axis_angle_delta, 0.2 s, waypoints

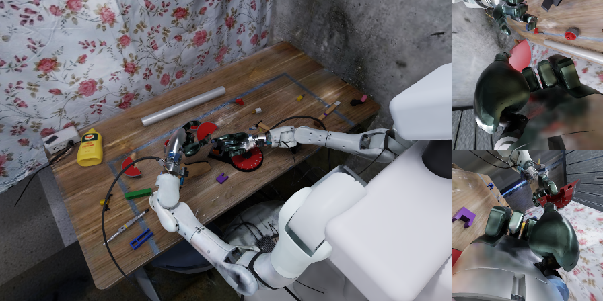R 491 121 169, 21 76 61, -55 -43 72, 36, tips 41 -135 244, 42 -182 245, 37 -138 147, 59 -137 142, 72 -143 123. L 504 163 235, -3 -95 -30, 99 -7 12, 34, tips -34 150 231, -33 197 230, -9 153 138, 12 156 132, 27 165 118. Camera -57 482 1002, 47 -35 -81, -59 -80 0

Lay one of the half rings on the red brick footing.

right position: 0.6 1.8 1.6; rotation: -0.08 -0.58 0.81 1.1; gripper: 3.6
left position: 0.0 0.0 0.0; gripper: 0.0; thumb: 0.0 0.0 0.0; index: 0.0 0.0 0.0
